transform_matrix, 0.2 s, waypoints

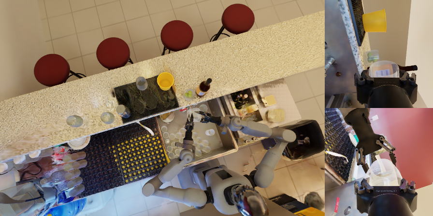R 546 64 695, 52 85 -6, 34 -14 93, 79. L 557 91 700, 92 -39 4, -8 -9 99, 80. Camera 449 338 1949, 17 -5 -98, -29 -96 0
right matrix: -0.784 0.339 0.521 0.546 0.504 -0.143 0.852 0.064 0.363 0.930 -0.058 0.695; gripper: 0.079
left matrix: 0.385 -0.082 0.919 0.557 0.916 -0.089 -0.392 0.091 0.114 0.993 0.041 0.700; gripper: 0.080

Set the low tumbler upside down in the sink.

right matrix: -0.785 0.335 0.522 0.546 0.556 0.007 0.831 0.052 0.275 0.942 -0.192 0.688; gripper: 0.038
left matrix: 0.386 -0.084 0.919 0.557 0.922 0.069 -0.381 0.081 -0.032 0.994 0.104 0.690; gripper: 0.039
